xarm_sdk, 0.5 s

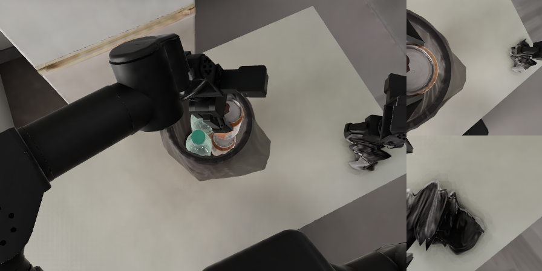R 235 -468 67, 0 0 -100, -59 -81 0, 106. L 376 -103 307, -21 -37 -91, -87 50 -1, 58. Camera 157 42 1050, 25 -10 -96, -37 -93 0
right.set_servo_cartesian([235.0, -467.6, 67.4, -179.8, 0.0, -36.1])
right.set_gripper_position(846)
left.set_servo_cartesian([376.1, -102.5, 307.1, -179.6, -25.1, -119.9])
left.set_gripper_position(460)

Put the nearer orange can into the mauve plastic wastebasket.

right.set_servo_cartesian([235.1, -467.6, 67.4, -179.8, 0.0, -36.1])
right.set_gripper_position(847)
left.set_servo_cartesian([374.5, -102.5, 277.3, -179.9, -25.1, -119.9])
left.set_gripper_position(423)
